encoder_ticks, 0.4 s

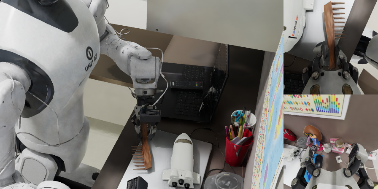R joints -85 -76 122 -127 -50 -27 60, 459 -347 276, 94 25 -25, 25 -97 1, 120. L joints 96 -54 -70 -130 56 -34 -66, 258 103 58, 20 -54 -82, -94 -35 1, 27. Camera 536 -710 967, -26 72 -64, 94 34 0
1075,1178,3431,598,1484,1746,2734,120,3142,1429,1250,572,2688,1667,1302,27

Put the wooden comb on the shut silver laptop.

1075,1178,3431,598,1484,1746,2734,120,2957,1371,1372,694,2651,1603,1267,0
